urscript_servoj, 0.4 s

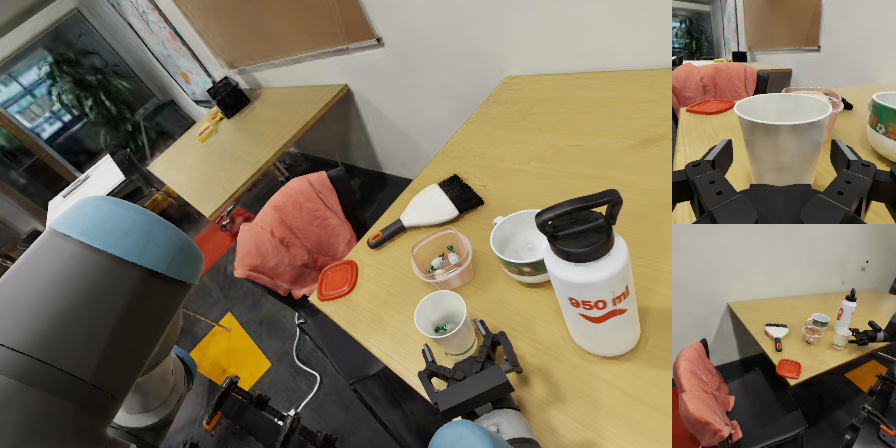R joints -256 -40 100 -73 -31 -169, 437 -326 75, 72 69 -11, 69 -72 0, 85. Camera 199 -628 655, 45 69 -56, 47 -72 -51
servoj([-4.4725, -0.6942, 1.7459, -1.2784, -0.5360, -2.9496])
rq_move(0)

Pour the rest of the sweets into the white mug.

servoj([-4.4173, -0.6779, 1.7777, -1.3444, -0.4818, -2.9225])
